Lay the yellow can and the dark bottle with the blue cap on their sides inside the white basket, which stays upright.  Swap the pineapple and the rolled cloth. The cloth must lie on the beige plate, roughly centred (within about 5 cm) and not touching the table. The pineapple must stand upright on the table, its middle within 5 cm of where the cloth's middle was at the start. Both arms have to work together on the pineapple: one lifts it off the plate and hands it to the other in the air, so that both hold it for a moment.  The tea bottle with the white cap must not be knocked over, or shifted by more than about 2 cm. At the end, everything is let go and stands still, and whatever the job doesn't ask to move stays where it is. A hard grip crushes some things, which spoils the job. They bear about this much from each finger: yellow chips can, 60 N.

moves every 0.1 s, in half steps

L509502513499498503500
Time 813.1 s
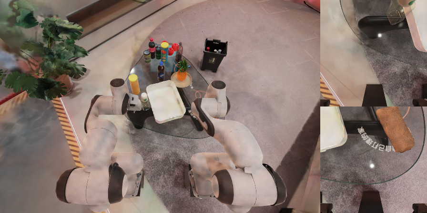C561 R574740374502600497600497500079e572650262 L448738376497600497600503498079e449650263

L517504525502496506500
L534508549504492512500
L548514569502488518500
L551520577501486519500
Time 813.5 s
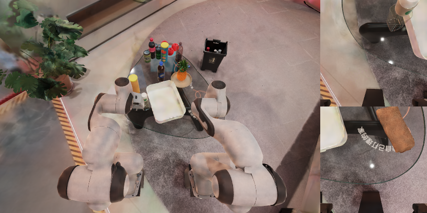C561 R574740374502600497600497500079e572650262 L453737380493600501600507502078e450649266

L550526587499486520500
L549532595501486519500
L548534598501488519500
L536530584500490514500
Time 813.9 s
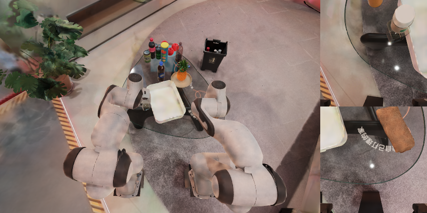C561 R574740374502600497600497500079e572650262 L461739391484599503599515507078e452646278

L538532583503490515500
L538532588506490515500
L544532591509490516500
L539530578506492513500
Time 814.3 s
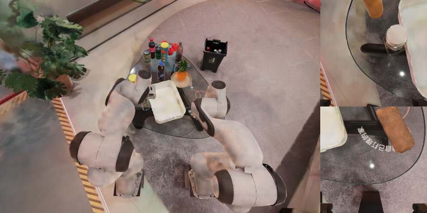C561 R574740374502600497600497500079e572650262 L467741401477597507597522512078e454644290

L541532581508492512500
L542534585511492512500
L547536594513492513500
L541534581511494509500
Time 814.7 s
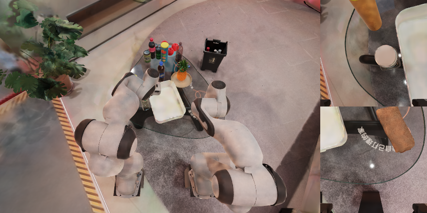C561 R574740374502600497600497500079e572650262 L473744411471595512595527516078e455644302

L545538583512494506500
L543540587515494507500
L547542594517494508500
L542538578515496507500
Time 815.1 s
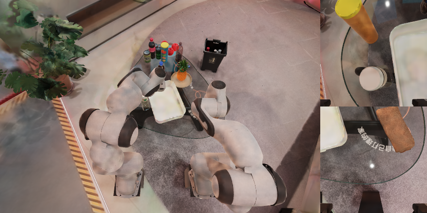C561 R574740374502600497600497500079e572650262 L479747421467592519593530519078e455646313

L547542582515496504500
L549544585519498504500
L553546592522498504500
L548542576518498502500
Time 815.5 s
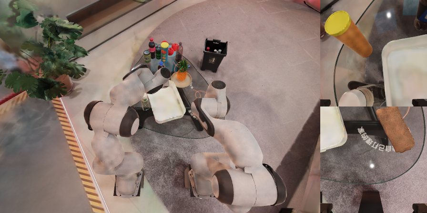C561 R574740374502600497600497500079e572650262 L485751432464589528593530523078e455649323

L550546580518498502500
L549546585523498501500
L550548594527498503500
L544544579523498501500
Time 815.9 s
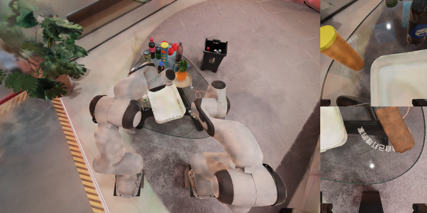C561 R574740374502600497600497500079e572650262 L491754442463585538592529526078e457654333

L546548580523498499500
L545550586526500499500
L546550595530500498500
L539546578526500499500
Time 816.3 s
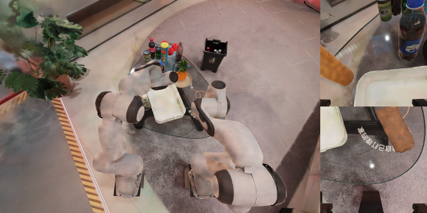C561 R574740374502600497600497500079e572650262 L496759452463579549592525529078e459660341

L541550581527500496500
L542550585531500496500
L543552594535500495500
L534544574527500496500
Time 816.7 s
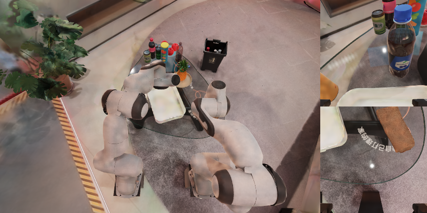C561 R574740374502600497600497500079e572650262 L501764462464572560593519532078e463666349

L533550577528502495500
L532550582530502494500
L530550586534502493500
L526544570525502495500
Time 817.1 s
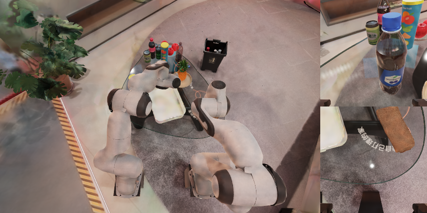C561 R574740374502600497600497500079e572650262 L504768471466563570593512534078e466673355

L521542563523502494500
L520538557523502494500
L516532555523502494500
L514530549521502495500
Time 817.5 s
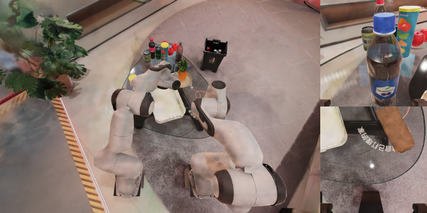C561 R574740374502600497600497500079e572650262 L506772478468557576594507535078e469679359

L514528541517502496500
L513526537515502497500
L513524533512502496500
L510522532512502496500
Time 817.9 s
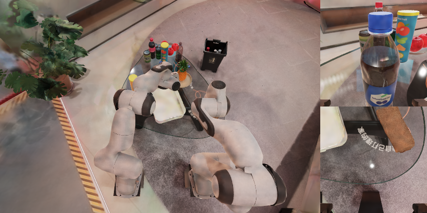C561 R574740374502600497600497500079e572650262 L506774481469553579594504535078e470683361

L509524530512502496500
L508524529512502496500
L509522523511502498500
L510518518508502497500
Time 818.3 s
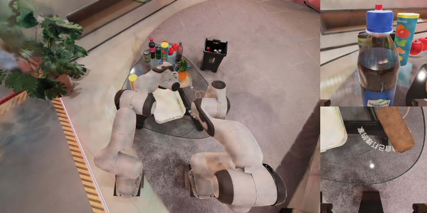C561 R574740374502600497600497500079e572650262 L506775484469550581594502535078e471685362

L509516513506502498500
L508512512506504498500
L508512512504504499500
L507514510
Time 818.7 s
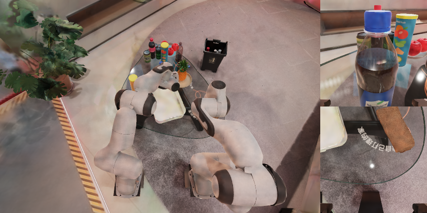C561 R574740374502600497600497500079e572650262 L507775484470550581594501534078e471686362

L506514508
L506512505
L503506505
hold
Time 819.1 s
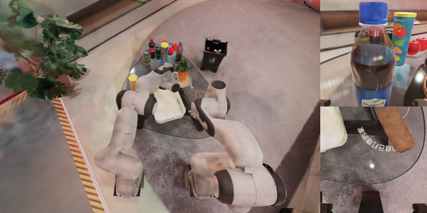C561 R574740374502600497600497500079e572650262 L507778485471549582594500533078e472688363

L498496501
L497494499
L499496498
L498498497
L498498497
L498498497
L498498497
L498498497
L498498497
L493508515
L488518532
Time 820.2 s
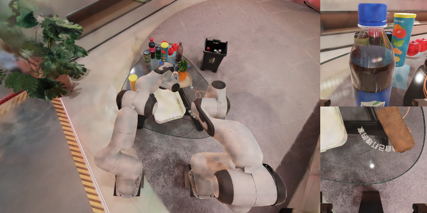C561 R574740374502600497600497500079e572650262 L507777486471548582594500533078e472689363

L484528547
L484536557
L486540558
L491536547
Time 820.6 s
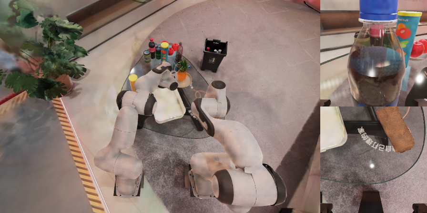C561 R574740374502600497600497500079e572650262 L504780491471548583594499534078e471693366

L495530542
L498524536
L497518534
L494516531
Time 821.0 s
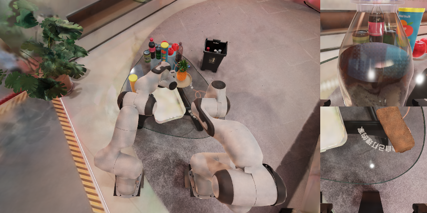C561 R574740374502600497600497500079e572650262 L504783495471548583594500533078e471698368

L495516528
L492518527
L491520526
L493518522
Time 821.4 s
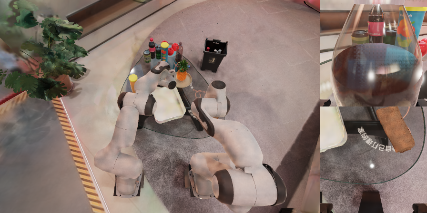C561 R574740374502600497600497500079e572650262 L503784497471547583594500533078e470701369

L497514517
L499512513
L501510512
L500508510
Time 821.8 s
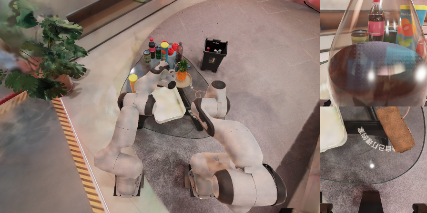C561 R574740374502600497600497500079e572650262 L502784498471547583594500533078e470702370

L501508509
L500508507
L499508506
L499506503
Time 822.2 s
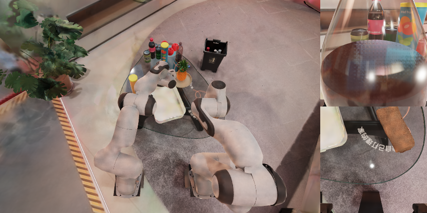C561 R574740374502600497600497500079e572650262 L502785499471548583594500533078e470703370

L498504501
hold
hold
hold
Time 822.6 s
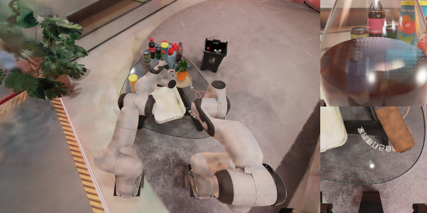C561 R574740374502600497600497500079e572650262 L502785499471549582594500533078e470704370

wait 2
L499498498500498500493
L499498498500498500493
L499498498500498500486
L499498498500500500486
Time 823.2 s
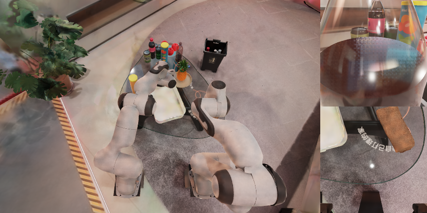C561 R574740374502600497600497500079e572650262 L502785499471549582594500534065e470704370

L499498498501500502486
L499498498501500502486
L499498498501500502493
L499498498501500502493
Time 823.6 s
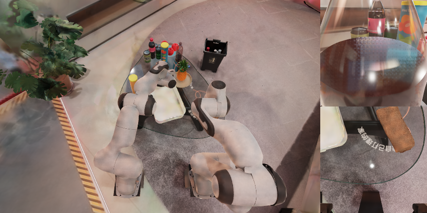C561 R574740374502600497600497500079e572650262 L502785499471549582594500534062e470704370

L499488498500500500493
L499478498
L501456497494498499490
L501432497491494497490
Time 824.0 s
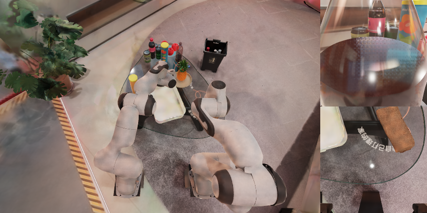C561 R574740374502600497600497500079e572650262 L502785499470551581594500534062e470704370

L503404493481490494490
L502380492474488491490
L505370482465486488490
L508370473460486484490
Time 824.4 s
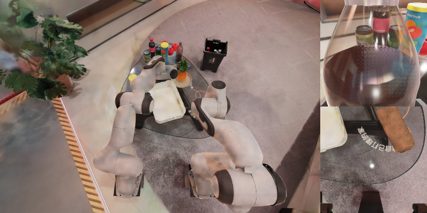C561 R574740374502600497600497500079e572650262 L503773499468564570591501541057e467698369

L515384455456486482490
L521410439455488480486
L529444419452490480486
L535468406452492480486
